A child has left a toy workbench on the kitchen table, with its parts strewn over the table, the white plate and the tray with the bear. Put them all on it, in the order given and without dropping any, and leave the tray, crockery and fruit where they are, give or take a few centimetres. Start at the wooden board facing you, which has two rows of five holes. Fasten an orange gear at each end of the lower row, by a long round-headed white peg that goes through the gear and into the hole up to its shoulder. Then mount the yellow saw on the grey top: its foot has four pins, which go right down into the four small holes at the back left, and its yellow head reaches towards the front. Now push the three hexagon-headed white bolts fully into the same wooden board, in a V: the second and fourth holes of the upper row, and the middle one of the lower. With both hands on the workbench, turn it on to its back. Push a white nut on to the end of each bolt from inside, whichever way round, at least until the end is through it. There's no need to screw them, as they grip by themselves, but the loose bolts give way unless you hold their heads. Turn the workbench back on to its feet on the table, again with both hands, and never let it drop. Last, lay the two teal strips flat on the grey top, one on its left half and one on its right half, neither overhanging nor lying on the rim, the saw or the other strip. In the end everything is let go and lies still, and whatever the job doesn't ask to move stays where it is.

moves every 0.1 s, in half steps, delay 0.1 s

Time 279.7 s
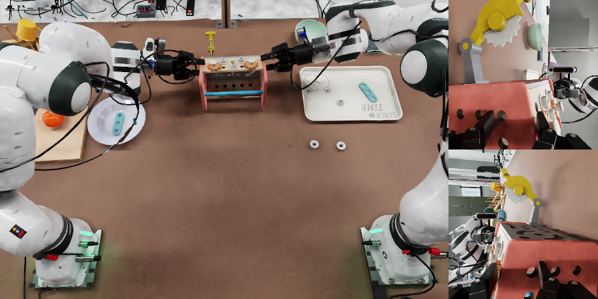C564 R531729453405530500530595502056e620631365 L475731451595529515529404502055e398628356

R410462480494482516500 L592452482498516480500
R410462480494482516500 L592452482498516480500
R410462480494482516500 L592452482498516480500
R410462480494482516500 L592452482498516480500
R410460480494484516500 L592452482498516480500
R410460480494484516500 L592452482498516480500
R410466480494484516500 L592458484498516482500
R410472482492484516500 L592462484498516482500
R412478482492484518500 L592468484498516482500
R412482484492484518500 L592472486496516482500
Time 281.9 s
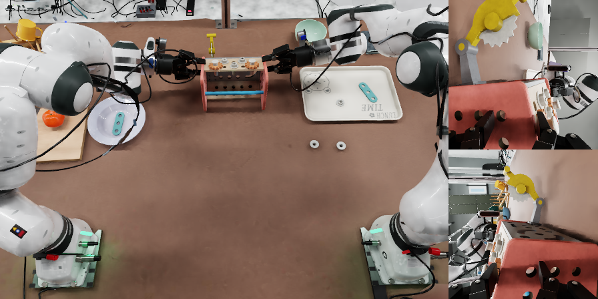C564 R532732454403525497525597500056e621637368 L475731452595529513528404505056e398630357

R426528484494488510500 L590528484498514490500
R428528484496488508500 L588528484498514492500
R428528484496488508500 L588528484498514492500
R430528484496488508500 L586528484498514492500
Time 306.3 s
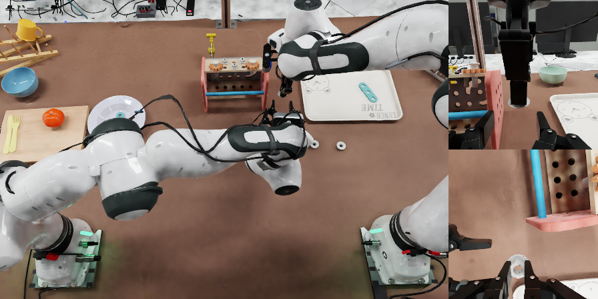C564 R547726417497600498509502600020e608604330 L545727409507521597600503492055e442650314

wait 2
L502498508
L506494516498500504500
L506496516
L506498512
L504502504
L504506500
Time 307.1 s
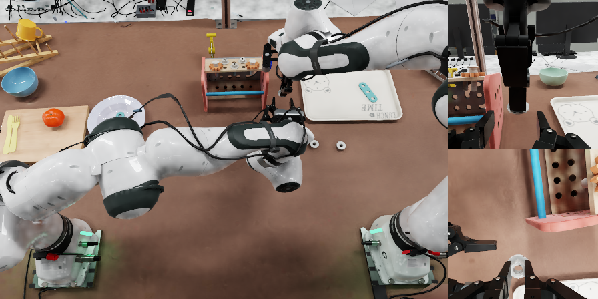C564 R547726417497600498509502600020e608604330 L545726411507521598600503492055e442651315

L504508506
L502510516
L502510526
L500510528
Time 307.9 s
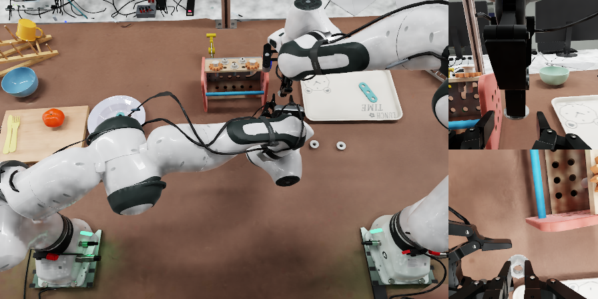C564 R547726417497600498509502600020e608604330 L546727416507522597600505492055e443654317

L504504516
L502502510
L502502506
hold
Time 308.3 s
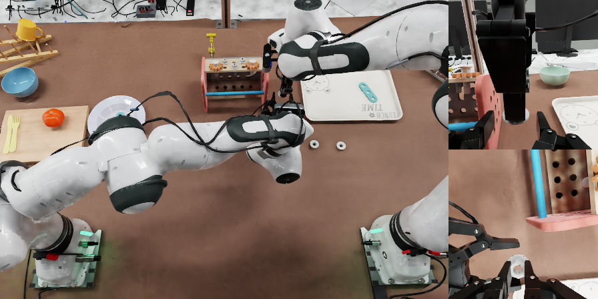C564 R547726416497600498509502600020e608604329 L546728418507522597600505492055e443655319

hold
hold
hold
hold
hold
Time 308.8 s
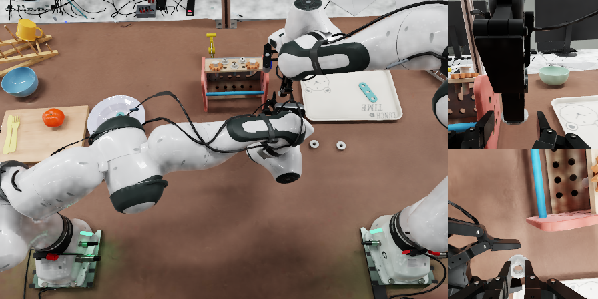C564 R547726416497600498509502600020e608604329 L546728418507522597600505492055e443656319

hold
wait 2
L498500498498500500460
L498500498498500500460
L498500498498500500460
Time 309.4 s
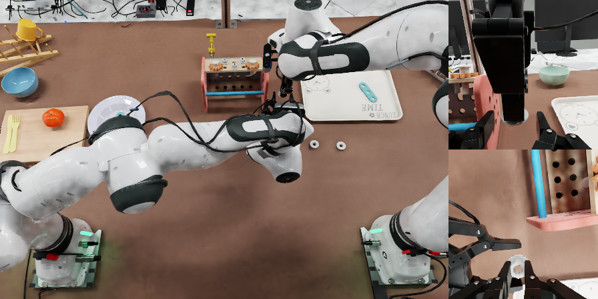C564 R547726416497600498509502600020e608604329 L546728418507522597600505492055e443656319

L498498498500500500460
L498498498500500500468
L498498498500500500468
L498498498500500500468
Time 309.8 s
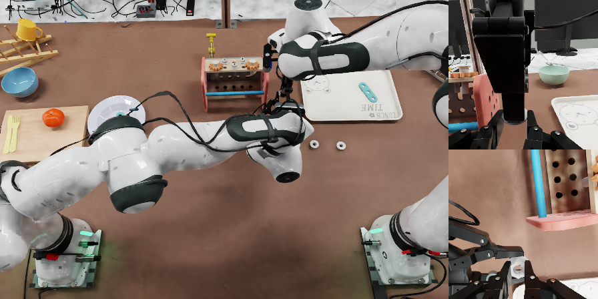C564 R547726416497600498509502600020e608604329 L546728418507522597600505492032e443656319

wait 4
R500500500500500500524
R500500500500500500524
R500500500500500500524
R500500500500500500515
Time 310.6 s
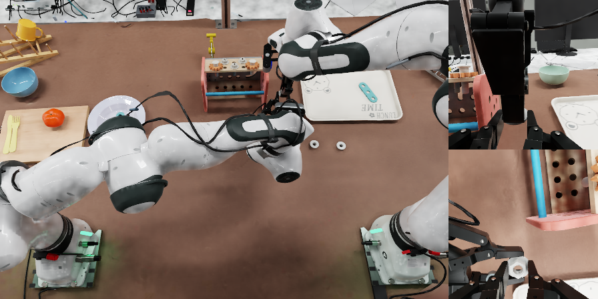C564 R547726417497600498509502600034e608604329 L546728418507522597600505491032e443656319

hold
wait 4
L496502500
hold
hold
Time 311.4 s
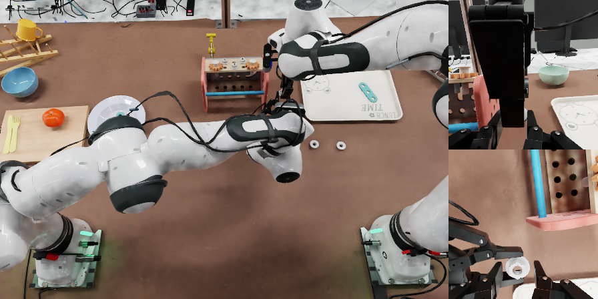C564 R547726417497600498509502600043e608604329 L546728418507522597600505491032e443655319

R500470500
R502440502
R502438500
R488430510498506502460 L480502478496490500490
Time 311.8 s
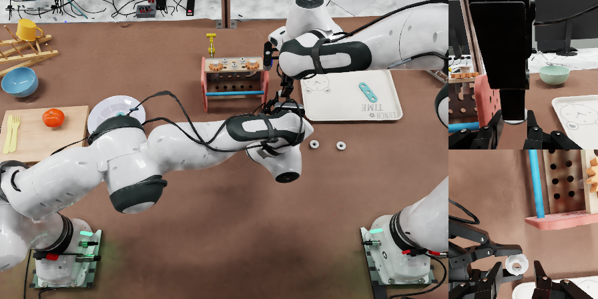C564 R547724417497600499509501600043e609603329 L546728418507522597600505492032e443655319

R474432520498512504460 L458502456492480502490
R460434528496516506460 L442502438488472504490
R442448540494524510473 L436498438488470506490
R428462550492530512489 L434498450486470506490
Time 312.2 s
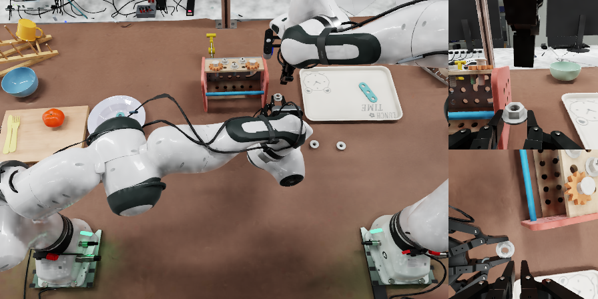C564 R545712420494600501512500599007e611602326 L540729413498526596600504501032e443653316

R416474558490534514500 L430500464486470506490
R428492550490526510500 L446502480488478506490
R424502554490526510500 L446504498488478506490
R418506558490530512500 L444506510486474506490
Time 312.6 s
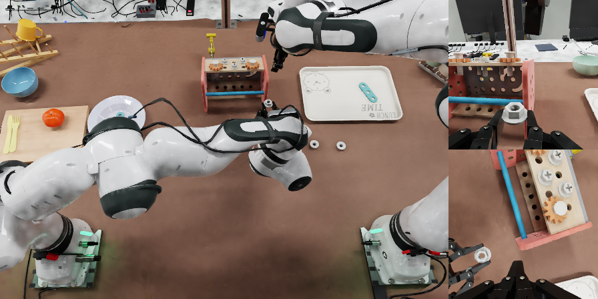C564 R538706425487599502523501597000e609603328 L532729407485531594599506514032e442649314

R408504562490534514500 L436508518486470506490
R424504552492526510500 L454506518488478504490
R420508554492526512500 L458504534488478504490
R414512556492528512500 L456504546486476504490
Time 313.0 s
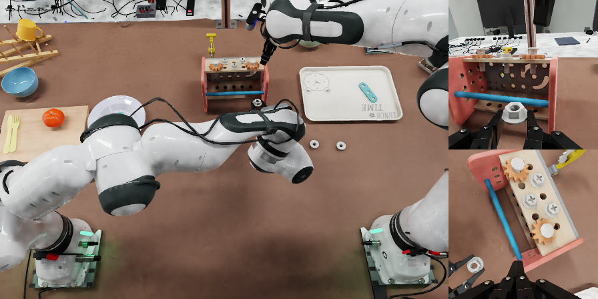C564 R528705433481598502536505593000e605608335 L522729409471536589596510527032e441648316

R406514562492532514500 L450506558484470504490
R420516552492526512500 L466506552486476502490
R416522556492528512500 L472512560488478502490
R410528560494530514500 L474518566490480502490
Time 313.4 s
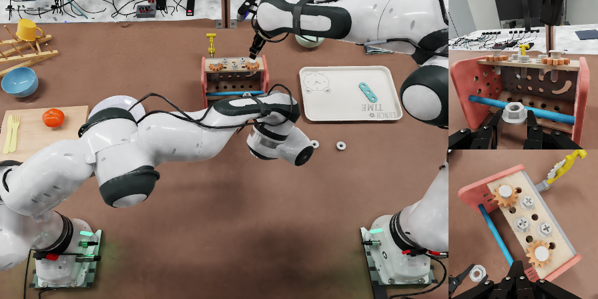C564 R519705440475597503547510588000e601613341 L513728415460540582592513538032e440649320

R400530565494532516500 L470522572490478502490
R414528554496526512500 L480522560492482502490
R414534554494526512500 L486526554494488500490
R416536552494526512500 L494528542496494500490
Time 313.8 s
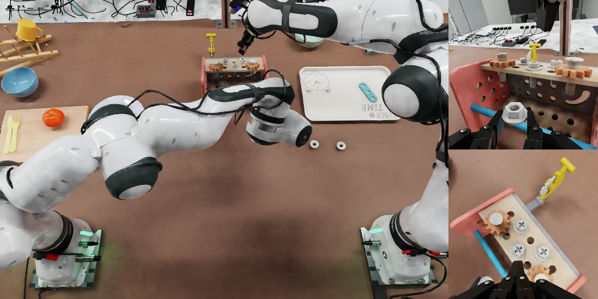C564 R510708447470595505557514581000e597620347 L507728424452543577588516546032e440652325

R418536550494526514500 L496530534
R424534548496522512500 L498528530
R434532538496518510500 L502524528
R442532528496516508500 L508520524
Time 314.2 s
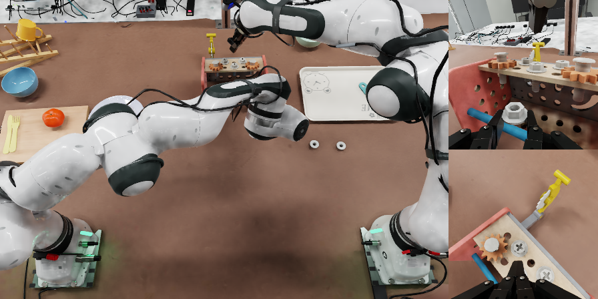C564 R503710453466594507564518575000e593626351 L504730428450543575586517547032e439654327

R450534520496514506500 L510516520
R456534512496512506500 L512514516
R460532508496510504500 L514514514
R464532508496508504500 L514514514
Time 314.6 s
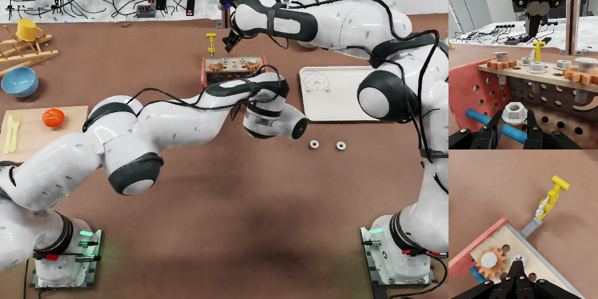C564 R498714456463593509567520571000e591631354 L503731429450543575586517548032e439655328

R464530506496508504500 L514514514
R464530508498508504500 L514512514
R466528506498508504500 L514504512
R468524504498506504500 L514494510
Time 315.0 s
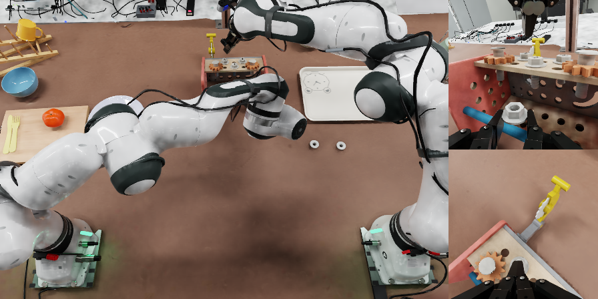C564 R497716457463592509568521570000e590633354 L503734429450544575586518547032e439656329

R472520500496506502500 L512486506
R474516500496504502500 L508486502
R474514500496504502500 L504488500
R476516500496504502500 L498494498
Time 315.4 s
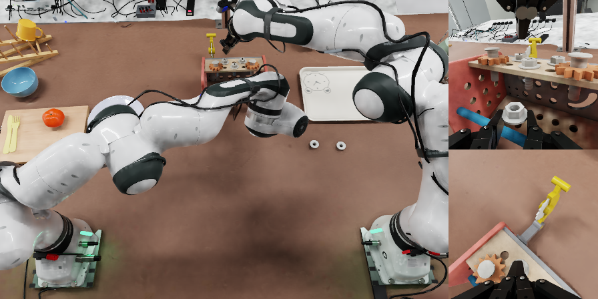C564 R496717457462592510569521570000e590633355 L505734431451545575587516547032e440659330

R478516500 L496498498
R486512500 L494498498
R494506500 L494498498
L496498498
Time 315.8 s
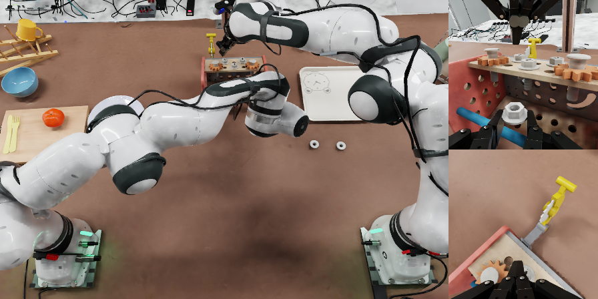C564 R493719457461592509570522568000e588636356 L506733431451545575587516547032e440659330

R506496500 L496498498
R508494498
R506496498
R506498496
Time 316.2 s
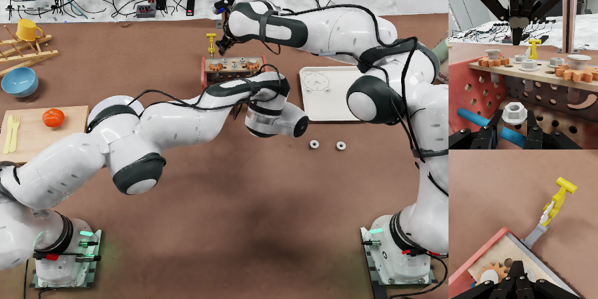C564 R492719457461592509570523568000e588637356 L505733431451544575587516547032e440659330

R504500496
R504500496
R504498496
R502498496
R502498496
R502498496
R502498496
R504500496
R504500496
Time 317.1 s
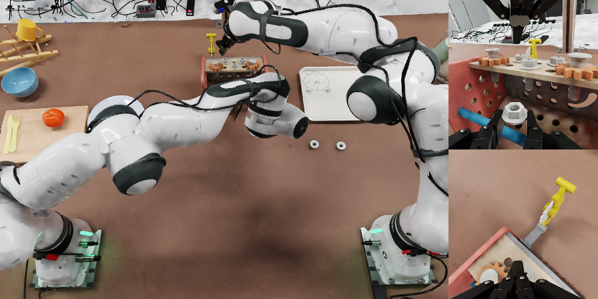C564 R493719457461592509570523568000e588637356 L505733431451544575587517547032e440659329

R504502496
hold
hold
hold
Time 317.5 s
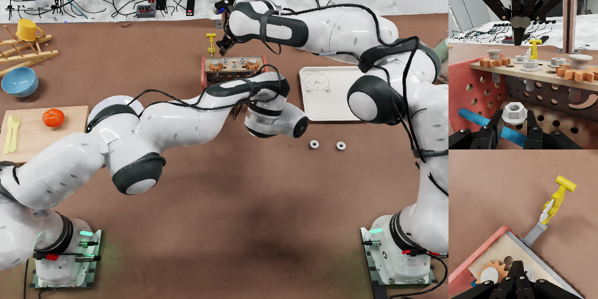C564 R493719457462592509570523568000e588636356 L505733430451544575587517547032e439658329

hold
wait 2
R500510504 L496510518
R502522502 L490520534502498500490
R502530502 L484530548
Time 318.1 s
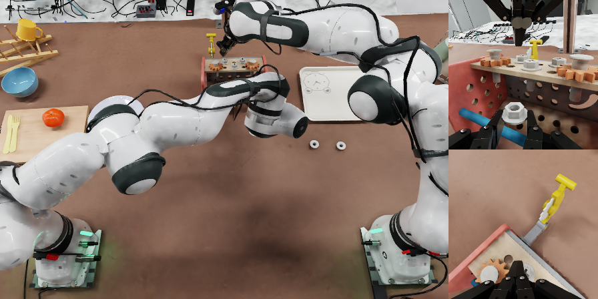C564 R493719457462592508570523568000e588636356 L505733430451544575587517547032e439658329

R502534502 L484538558
R500534500 L484540562
R498532498 L486536560
R498534494 L488530558
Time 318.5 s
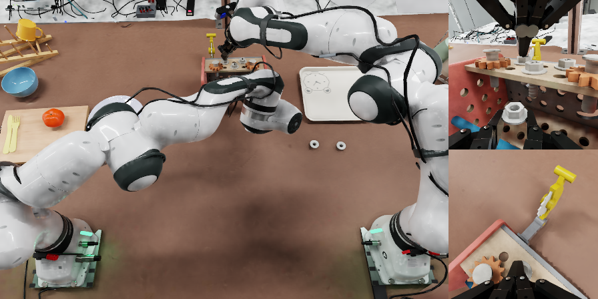C564 R495723456463592508571522567000e588636356 L501736436449543575586517548032e439660332

R500538486 L490526556
R502548476 L494524552
R504556470 L496522546
R506558468 L502518536
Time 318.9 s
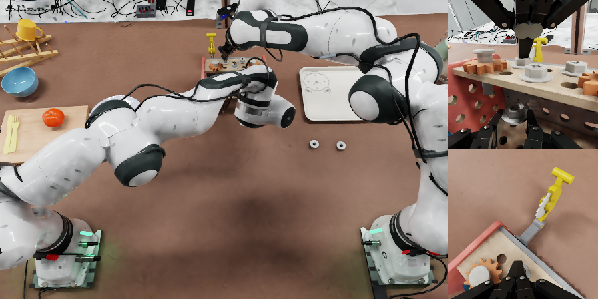C564 R495724456461591511571522567000e588635355 L496739443449543574586517549032e437661335

R506558468496494498500 L504516534
R504558468494494496500 L506514532
R504558468492494496500 L506514532
R504558468492494496500 L506516534
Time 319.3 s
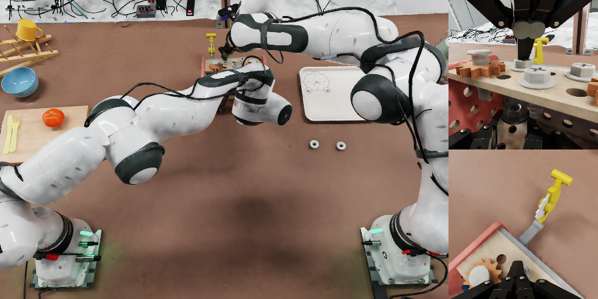C564 R495724456460591513571521567000e589634354 L495740445449543574586517549032e437661336

R504558468492494496500 L504516534
R504558468492494496500 L504516534
R504558468492494496500 L506514532
R504558468492494496500 L510512526
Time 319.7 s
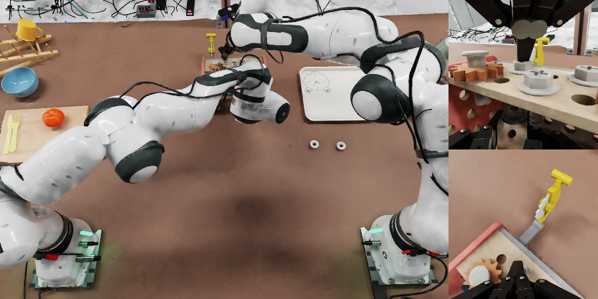C564 R495724456460591513571521567000e589634354 L493741447449543574586517549032e436662337

R504558468492494496500 L512512522
R504558468492494496500 L514510520
R504558468492494496500 L516510518
R504558468492494496500 L516506518
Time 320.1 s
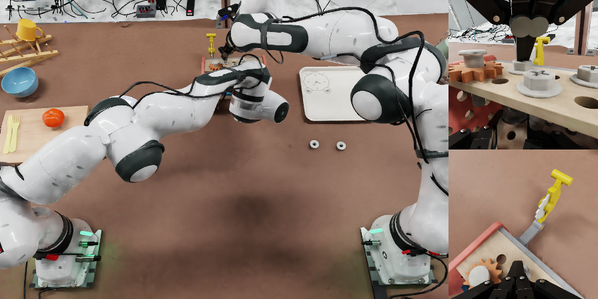C564 R495724456460591513571521567000e589634354 L493742448449543574586517549032e436663338

R504558468492494496500 L516498516
R504558468492494496500 L516488514
R504558468492494496500 L514486508
R504558468492494496500 L510486502
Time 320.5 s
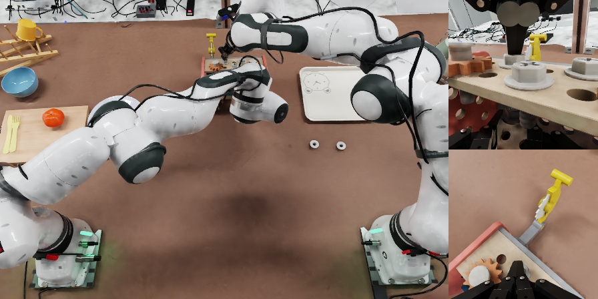C564 R495724456460591513571521567000e589634354 L494744450450543575586517548032e436667339

R504558468492494496500 L504490500
R504558468492494496500 L500494496
R504558468492494496500 L496500496
R504558468492494496500 L496500496
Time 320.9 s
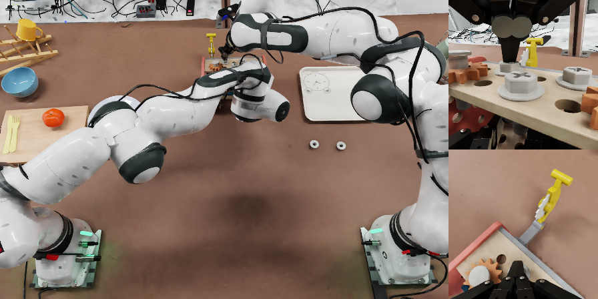C564 R495724456460591513571521567000e589634354 L495742451450543576586516548032e436667339

R504558468492494496500 L496500496
R504558468492494496500 L496500496
R504558468492494496500 L496500496
R504558468492494496500 L496500496
R504558468492494496500 L496500496
R504558468492494496500 L496500496
R504558468492494496500 L494496496
R504558468492494496500 L492492498
R504558468492494496500 L494492498
R504558468492494496500 L494494496
R504558468492494496500 L494496496
R504558468492494496500 L494496494
R504558468492494496500 L494498494
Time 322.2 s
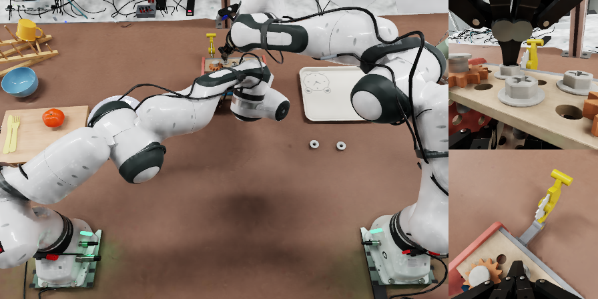C564 R495724456460591513571521567000e589634354 L495742452450543575586516548032e436667339

R506558468492494496500 L496498494
R504558468492494496500 L498498496
R504558468492494496500
R504558468492494496500
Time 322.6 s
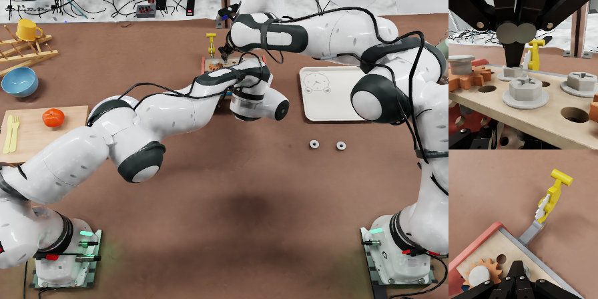C564 R495724456460591513571521567000e589634354 L494741451450543575586516548032e436666339

R504558468492494496500
R504558468492494496500
R504558468492494496500
R504558468492494496500
R504548474492494496500 L502504500500500496490
R502538478492494496500 L504508500
R502530482492494496500 L504508500
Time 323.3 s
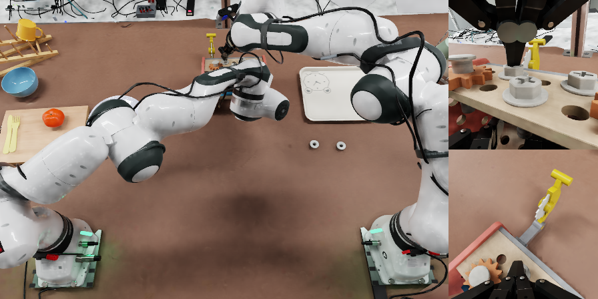C564 R495724456460591513571521567000e589634354 L494741451450544575586517548032e436665339

R500520488492494496500 L502506500
R498510492492494496500 L500504500
R498502496492494496500
R496496502494494496500
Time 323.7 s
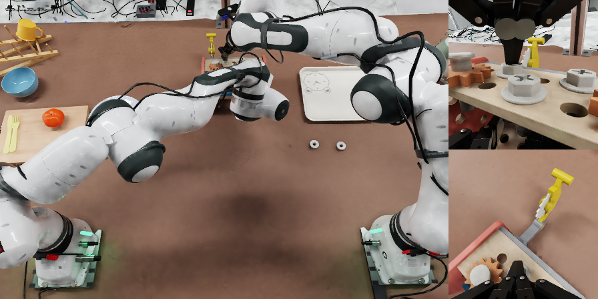C564 R495724456461591512571522567000e589634354 L494742451450544575586516548032e436665339

R494490510496496498500
R494488518
R494486522
R494486524
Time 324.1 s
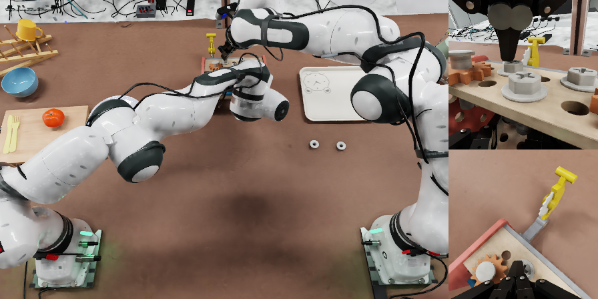C564 R495722455461592510570523567000e589634354 L494742451451544575586515548032e436665339

R494486524
R494490524
R494496522
R496502522
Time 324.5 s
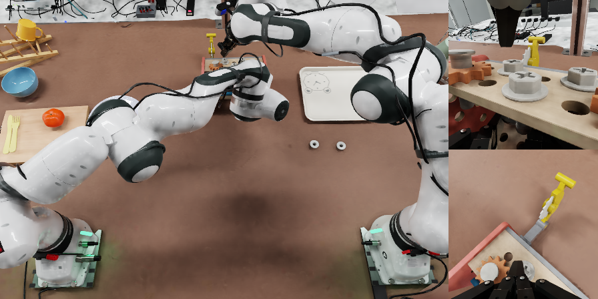C564 R494719456461592509570523568000e589634355 L494742451451544575586515548032e436665339

R496506520
R496508520
R496508520
R496508520
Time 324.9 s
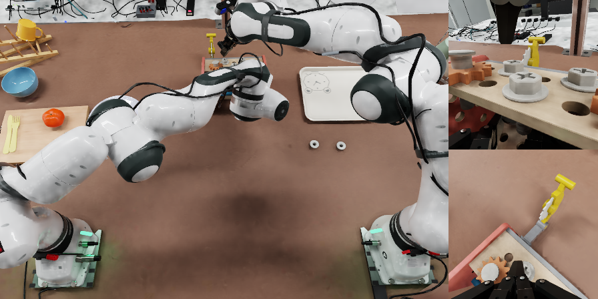C564 R494719456461592509570523568000e589634355 L494742451451544575586515548032e436665339

R496504520
R494498518
R492488514
R492484506
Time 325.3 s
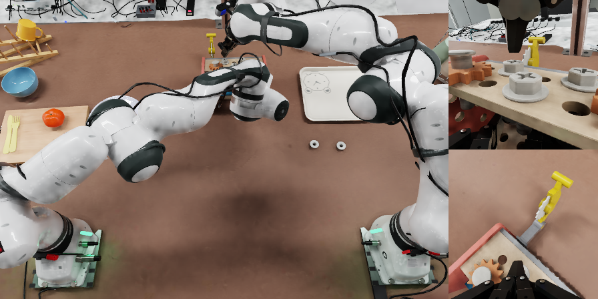C564 R495721458462592509570522568000e588637356 L494742451451544575586515548032e436665339

R494486500
R498492498
R500500496
R504502496
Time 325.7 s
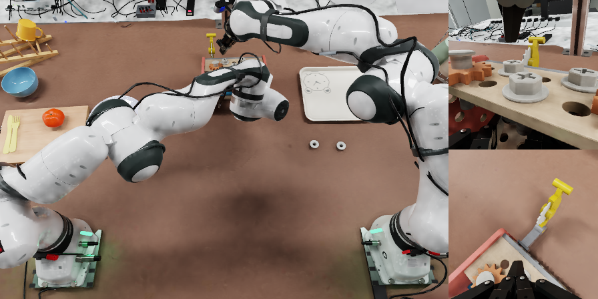C564 R493719459461592509570523568000e588638357 L494742451451544575586515548032e436665339

R504502496
R504502496
R504502496
R504502496
R504502496
R504502496
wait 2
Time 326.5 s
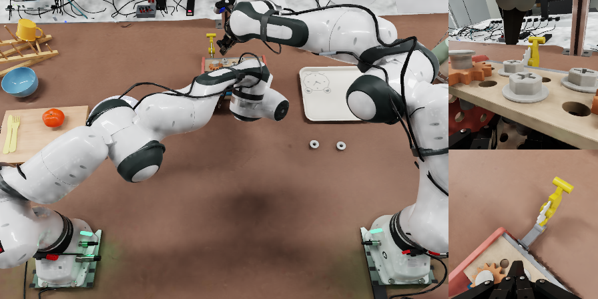C564 R493720459461592509570523568000e588638357 L494742451451544575586515548032e436665339

hold
R500496500
R500496500
R500496500
hold
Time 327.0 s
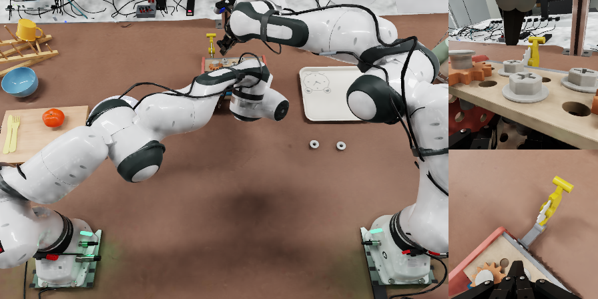C564 R494720458462592509570523568000e588638357 L494742451451544575586515548032e436665339

hold
hold
hold
hold
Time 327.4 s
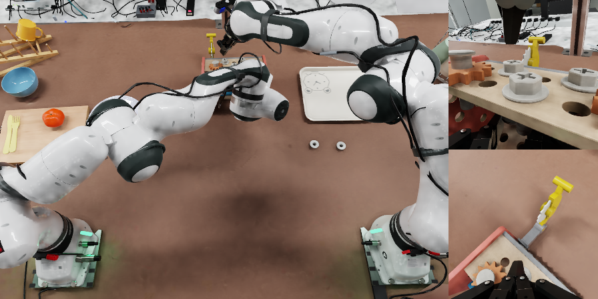C564 R494719458462592509570523568000e588637357 L494742451451544575586515548032e436665339

R500510498
R500520494
R500526492
R498528490
R500526488
